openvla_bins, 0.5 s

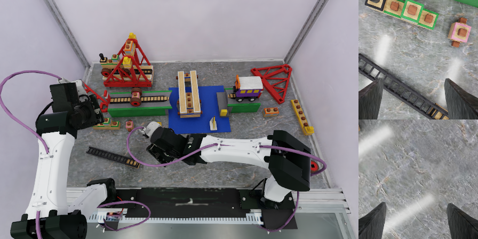R -65 128 793, -53 4 85, 57 -72 39, 55. L -320 -3 742, -14 -19 97, 95 -30 8, 54. Camera 850, -3 -49 -87

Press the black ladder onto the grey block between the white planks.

80 142 133 128 112 104 165 88 143 107 136 117 126 163
